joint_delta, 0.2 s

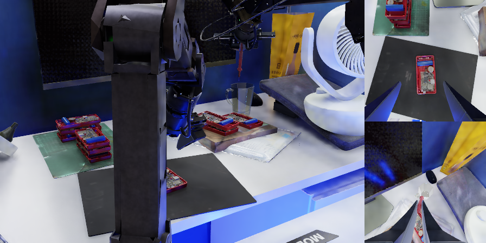R joints 12 116 111 -39 34 29, 549 -292 242, 68 -45 -58, -54 -84 2, 9. L joints -41 96 65 -34 -21 -37, 330 97 87, 52 2 -86, 1 -100 -1, 86. Camera -327 438 427, 81 -48 -35, -51 -86 -1

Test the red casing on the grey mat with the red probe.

R476524525521512494491 L466488472503477453501
